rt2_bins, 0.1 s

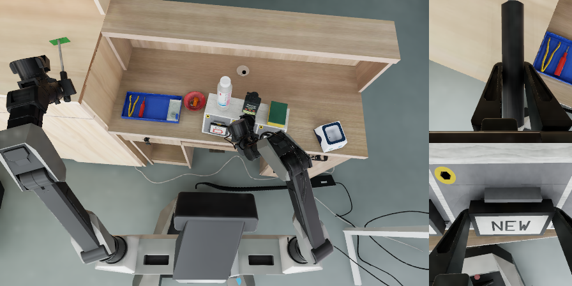R 437 -152 57, 63 -12 -77, -20 -98 -1, 76. L 497 480 306, 63 19 -75, 29 -96 0, 20. Camera 54 -10 1018, 33 -1 -94, 0 -100 1

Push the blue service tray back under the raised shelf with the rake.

0 129 127 127 129 132 127 170 119 123 131 128 130 126 255
